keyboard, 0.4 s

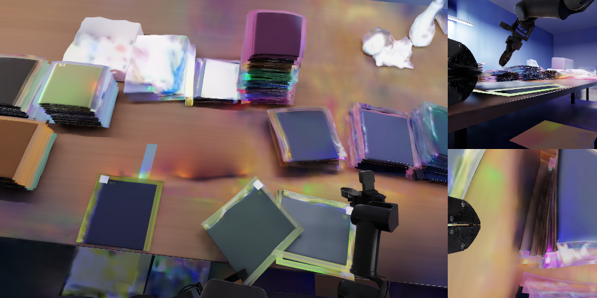R 565 1226 456, -10 82 57, 99 0 16, 0. L 108 1282 118, 89 0 45, 0 100 0, 9. Camera 1343, 2 88 48, 100 -2 0

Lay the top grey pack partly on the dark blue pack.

L> a46 w8 q5 x9
